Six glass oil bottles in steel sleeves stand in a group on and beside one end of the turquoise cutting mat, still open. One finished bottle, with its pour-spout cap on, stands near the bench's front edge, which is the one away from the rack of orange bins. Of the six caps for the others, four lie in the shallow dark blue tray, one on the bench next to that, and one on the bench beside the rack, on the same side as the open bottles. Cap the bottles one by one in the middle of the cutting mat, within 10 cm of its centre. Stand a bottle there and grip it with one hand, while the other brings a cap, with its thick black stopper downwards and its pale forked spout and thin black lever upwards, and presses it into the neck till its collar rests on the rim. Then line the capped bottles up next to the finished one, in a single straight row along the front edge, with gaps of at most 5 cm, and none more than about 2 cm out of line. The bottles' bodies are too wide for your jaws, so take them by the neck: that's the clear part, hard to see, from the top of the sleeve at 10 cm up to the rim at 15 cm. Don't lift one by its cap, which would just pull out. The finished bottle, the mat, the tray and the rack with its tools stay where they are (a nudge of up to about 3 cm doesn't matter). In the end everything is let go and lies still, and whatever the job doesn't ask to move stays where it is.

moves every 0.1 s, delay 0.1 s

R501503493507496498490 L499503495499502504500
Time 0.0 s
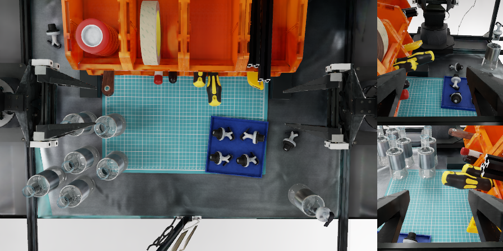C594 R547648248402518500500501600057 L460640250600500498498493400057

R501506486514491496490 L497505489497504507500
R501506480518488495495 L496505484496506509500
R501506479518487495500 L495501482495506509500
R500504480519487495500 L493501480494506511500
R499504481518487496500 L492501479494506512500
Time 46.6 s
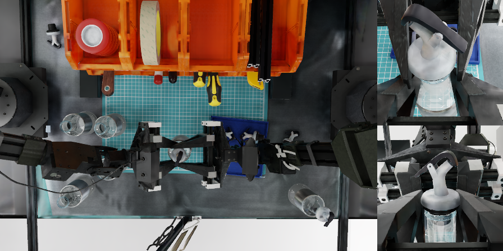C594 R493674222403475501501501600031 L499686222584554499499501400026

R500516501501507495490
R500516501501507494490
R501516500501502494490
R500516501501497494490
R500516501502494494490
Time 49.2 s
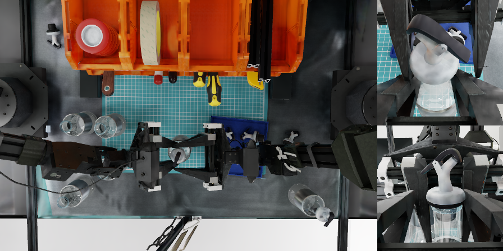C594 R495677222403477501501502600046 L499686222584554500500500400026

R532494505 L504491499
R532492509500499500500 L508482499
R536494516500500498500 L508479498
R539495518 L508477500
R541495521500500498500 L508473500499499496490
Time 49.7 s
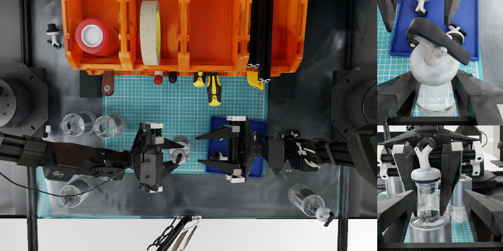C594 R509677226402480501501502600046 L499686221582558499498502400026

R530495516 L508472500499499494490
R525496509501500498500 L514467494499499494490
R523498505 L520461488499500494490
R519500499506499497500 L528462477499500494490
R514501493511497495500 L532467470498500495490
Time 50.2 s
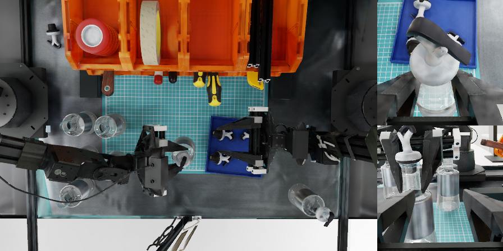C594 R520677230402482502502501600046 L502681219582558500499502400026

R511503491514496494500 L532474469499500496490
R509503494509497496500 L533477469499500496490
R506501496504498498500 L535478470499499496490
R505500498 L536479470499499496490
R505500498 L537480469499500496490
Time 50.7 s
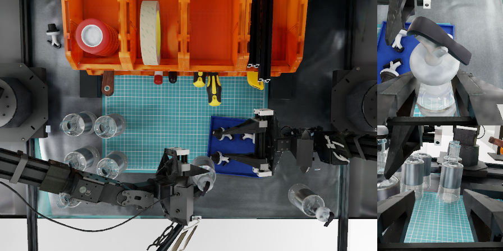C594 R522678228401488497498489599046 L514677207582557500499502400026

R505499499 L537481470499500496490
R505500499 L538482470499500496490
R503502496506498497500 L537482471499500495490
R503504493510497496500 L534484473499500495490
R502503492511497496500 L530483476498501495490
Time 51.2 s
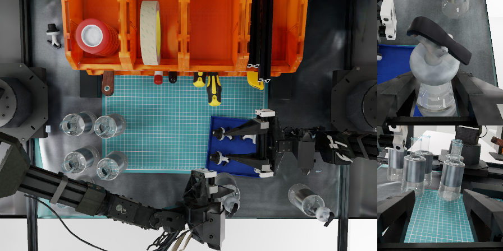C594 R523678227401490495497484599046 L529679195582557501500502400026

R502503494508497496500 L523481482498501495490
R501504493509496496500 L517483487499501495490
R500505492511496495500 L514485489499501495490
R500505494511497495500 L512485490499501495490
R500503496508498496500 L510483490499501495490
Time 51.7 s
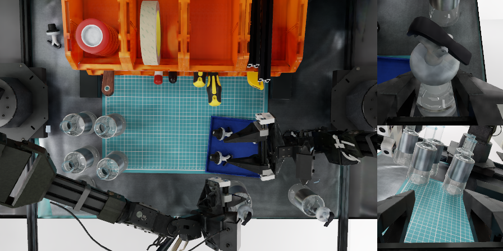C594 R523680223401498489490469594046 L536683190582558501500502400026

R500503496508497497500 L508481492499501495490
R500504495508497497500 L507482492499501495490
R499504496508497497500 L506482493499501495490
R499503496508498497500 L506482494499501495490
R498502497508498498500 L506481493499501494490
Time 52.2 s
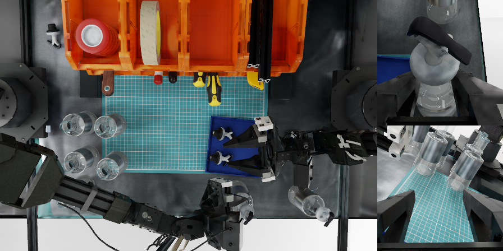C594 R524681221401506484483457589046 L537686189582558501500502400026

R499501499504499499500 L506481494500501495490
L505481494500501496490
R498499501 L504481495499501496490
R498499501 L503480495499501496490
R498499501 L503480495499501496490
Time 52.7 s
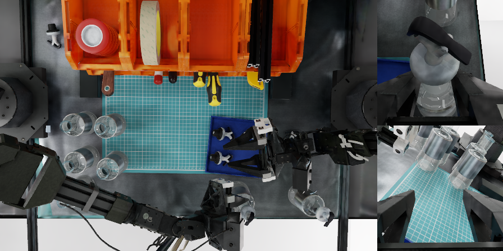C594 R524682220402508483481453586046 L538686189582557501500501400026

R498499501 L503481496500501496490
R498498501 L503481495500501496490
R498499500 L502482496499501497490
R498499500 L502485498
L502488501
L501489502
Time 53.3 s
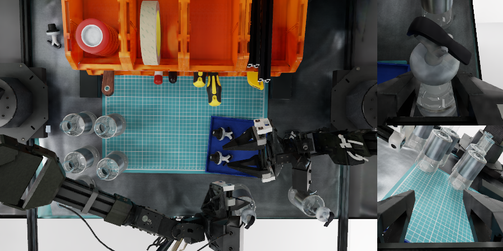C594 R523682220402508483481453586046 L538685187583556500499502400026

L501491501
L500494500
hold
hold
hold
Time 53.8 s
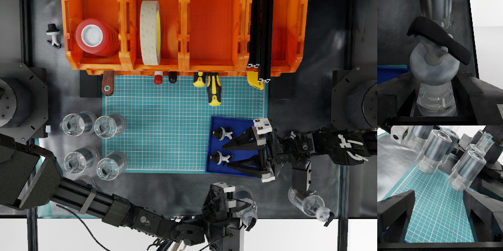C594 R523682220402508483481453586046 L538682187584554500499501400026

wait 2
L500502501500500503490
L500502501500500506490
R500503497507497497500 L501508501500499504490
R499506493514495495500 L503515502499498502490
R498506491518493495500 L504518502
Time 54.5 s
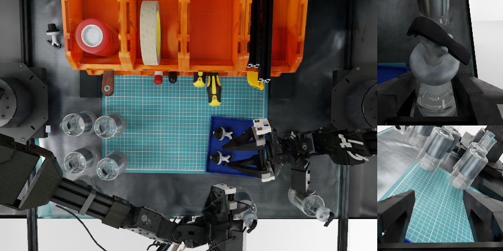C594 R523683220402511482479449583046 L538681186582557499498501400026

R499506490518492495500 L503525502
R499506491518492495500 L502524501501500503532
R499506491518492495500 L502521502502500503532
R499505491518491495500 L501519502501500503523
R499505491518491495500 L500521503502499503505
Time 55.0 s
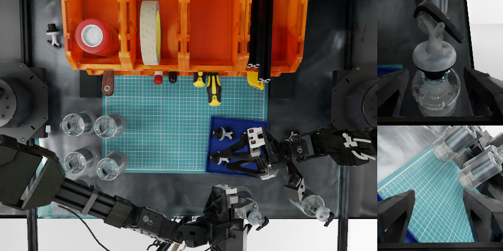C594 R523686216406526476465431563046 L539682186583556498498499400054

R499505492518491496500 L500520503502499503500
R499505493518490496500 L500521503502499503500
R499505494518490495500 L492510503
R499505495518490495500 L484498502
R500504495518490496500 L476490500
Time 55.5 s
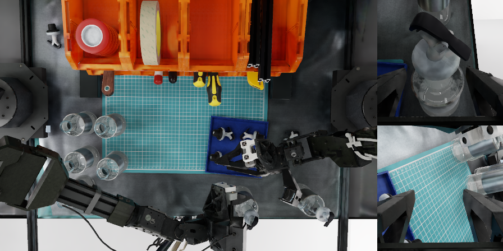C594 R523689213413541473451420535046 L538687187581558500499501400056

R500504495517490496500 L473478498
R499503496517489495500 L477482494
R499502496517489495500 L483487494
R499503498516489495500 L479483498
R499502497515490496500 L473474503499501499500
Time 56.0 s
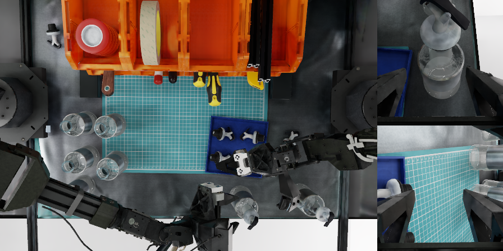C594 R523692212422556472441419504046 L530683187581558501500502400056

R499500498511492498500 L476474503
R499499498509493498500 L471479501
R499499498509493497500 L464483500500499500500
R499500498510492497500 L458483498
R498498499506495498500 L469487496
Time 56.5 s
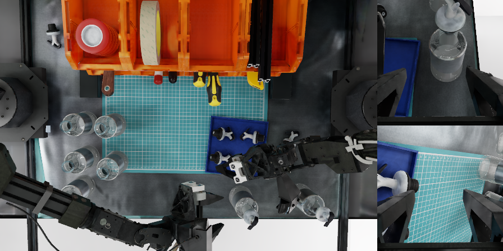C594 R523694212429565474437424482046 L519673190582558501501500400056

R498498500506495498500 L469492498501499500500
R499499500508493498500 L463496500502498501500
R499499499510492498500 L456494501502498501500
R498498499507494498500 L467497498
R498498499506495498500 L467499498501499501500
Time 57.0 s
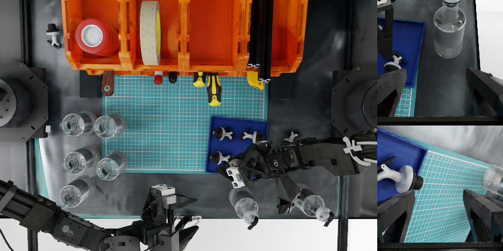C594 R523695212435572475436430467046 L505669190581558503503501400056

R499499499507493497500 L463501501502498502500
R499500500509492496500 L456500501502498501500
R499500500507494497500 L467502499
R498500500507494497500 L467503499502499501500
R498502500508493497500 L463505501503499501500
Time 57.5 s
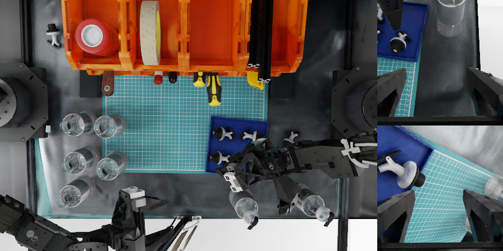C594 R523695212440577477437438454046 L491668190581558505506502400056

R498503500509491496500 L456504500502498501500
R499503500506493496500 L466505498
R499503501506494496500 L467505499
R499503501507493496500 L463507501
R499504500508491495500 L456507500502499501500
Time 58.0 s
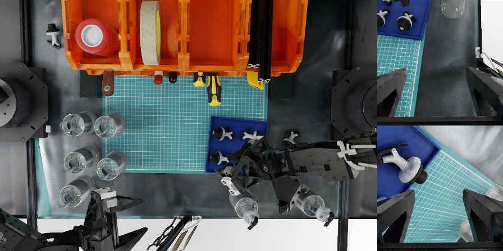C594 R523695213447582480440446441046 L477667191581558508508502400056

R499503500506493496500 L467506498
R498503500506493496500 L468508500503500501500
R498503500507492495500 L464509502503499501500
R499504501508490494500 L457509501
R499502501506493496500 L467509500
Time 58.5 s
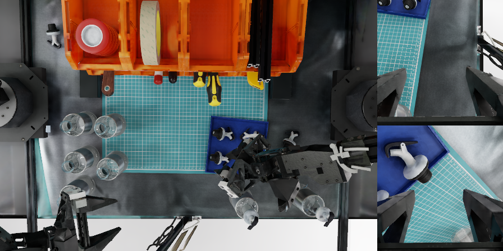C594 R523696213454587482444457429046 L462668190581559509509502400056

R499502501506493496500 L468509502503501499500
R499503501507492495500 L465510505
R498503501508490495500 L458510503503501499500
R499503501505493496500 L468509502503502500500
R499502500505492496500 L469509504503502499500
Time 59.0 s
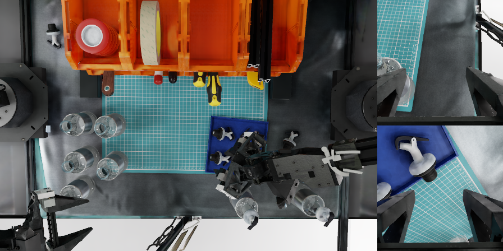C594 R522696214462591486450467420046 L446669190581558507508501400056

R499502501506491495500 L466510506502501499500
R498502501508490494500 L458511505503502498500
R499502501506493496500 L469509504503502499500
R499502501505492496500 L470512506504502498500
R499503501506490495500 L468514508503502498500
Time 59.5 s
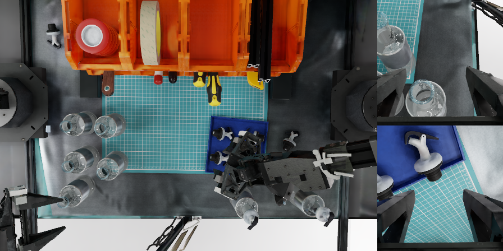C594 R522697214469594490458477412046 L432670191582557505506500400056

R499502501507489494500 L462515507503503497500
R499501501505492496500 L473511506503503498500
R500502501506491495500 L481514508504503498500
R500503501507489494500 L485517509504502497500
R500503500507489494500 L485517508504502497500
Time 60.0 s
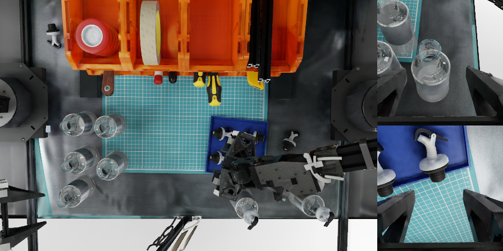C594 R521698215477597494469487406046 L420674192583555501502498400056

R501505499507488494500 L495516507504502497500
R502505497506488494500 L504514507505501498500
R502505496506488494500 L509514506505500498500
R502503496504491495500 L508512506504500498500
R502504495503493497500 L506509506504500498500
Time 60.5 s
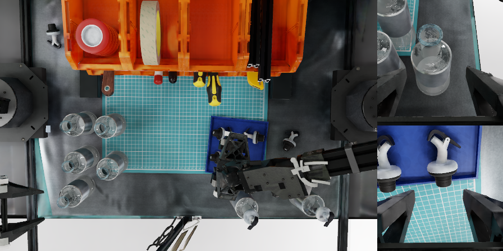C594 R521700216485599500481497402046 L419678193584554499500498400056

R502506495502495498500 L503507506504500498500
R502508495502495498500 L502506506504500498500
R502508495502495498500 L502506506505499498500
R502506495501496499500 L502506506504499498500
R501502495501497500500 L501505505504500499500
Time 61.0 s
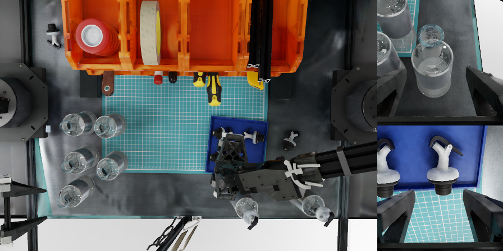C594 R521702216488599502485500401046 L420679193584554499500499400056

R502500496501497500500 L501502503
R503501496501497499500 L501501502
R502501497501497499500
R503501497
R502500498
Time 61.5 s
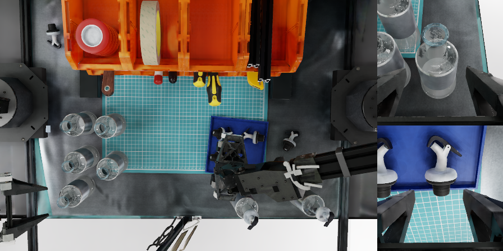C594 R521703215488599502486500401046 L420680194585553501500501400056

R501499498
hold
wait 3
R498514500500499501500 L511505500
R496527500500498502500 L522510500
R497529501 L527514502
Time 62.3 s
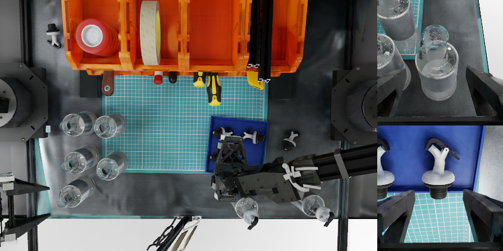C594 R521705214487599502489501401046 L422681194585553501500502400056

R501526502 L526515501
R502517503 L519513500499500500493
R503512503 L513510499498500500493
R503507503 L507506499498500500492
R504505503 L503503499499500500495
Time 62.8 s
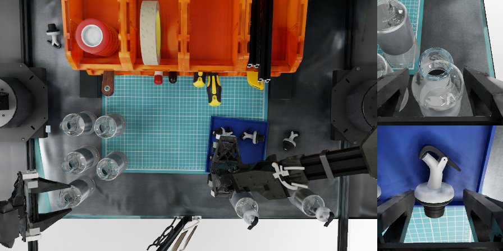C594 R519712214485599502490500400046 L431686194585553501501502400050

R504504503500500499492 L501502499499500500487
R504503503500500499492 L500501499499500500489
R504504504500501499495 L500500500499500501494
R504504504
R503502503
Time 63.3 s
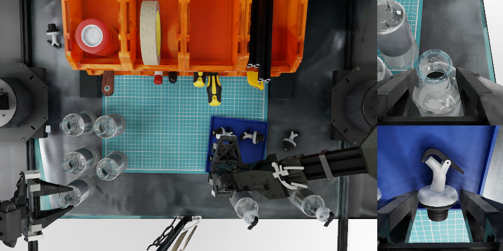C594 R520713214486599502491500400039 L432686194585553501500502400036

R501501502
R500500502500501500481 L499499500499500500478
R500500502500501500481 L500499499499500500478
R500500501500500500489 L500500500500500500487
R500500501500500500489 L499500499500500500489
